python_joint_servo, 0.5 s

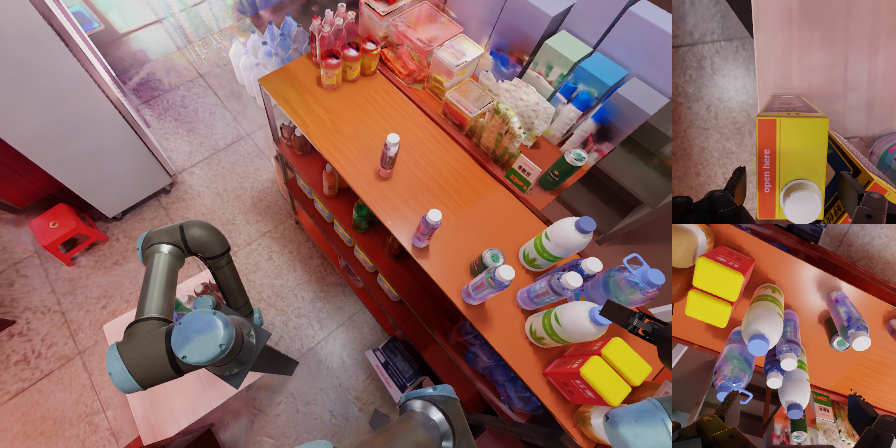R joints 45 -127 110 -96 -71 -41, 372 -364 1227, 48 -1 -87, -1 100 -2, 88. L joints 138 29 99 -225 -90 -9, 65 586 202, 5 9 -99, -85 53 0, 75. Camera 63 12 1793, 36 20 -91, 49 -87 0
right.servo_j([0.792, -2.221, 1.924, -1.669, -1.241, -0.713])
right.gripper.move(0.088)
left.servo_j([2.407, 0.510, 1.728, -3.919, -1.563, -0.165])
left.gripper.move(0.075)

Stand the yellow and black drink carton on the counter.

left.servo_j([2.407, 0.589, 1.596, -3.865, -1.563, -0.165])
left.gripper.move(0.076)
